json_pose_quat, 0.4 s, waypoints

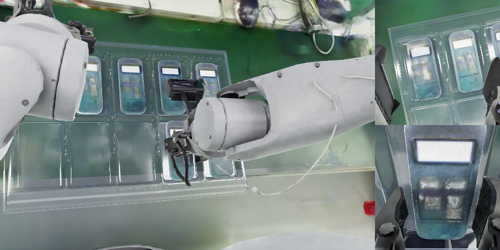R 316 -57 17, 11 0 -99, 1 -100 0, 60. L 464 182 206, 67 -12 -73, -18 -98 0, 77. Camera 146 190 704, 29 -35 -89, -11 -94 33
{"right": {"position": [0.316, -0.057, 0.017], "rotation": [0.000, 0.998, 0.005, 0.057], "gripper": 0.060}, "left": {"position": [0.464, 0.182, 0.206], "rotation": [0.034, 0.927, -0.082, 0.365], "gripper": 0.077}}

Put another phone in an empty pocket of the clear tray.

{"right": {"position": [0.315, -0.057, 0.032], "rotation": [0.002, 0.998, 0.008, 0.057]}, "left": {"rotation": [0.033, 0.927, -0.083, 0.364], "gripper": 0.076}}
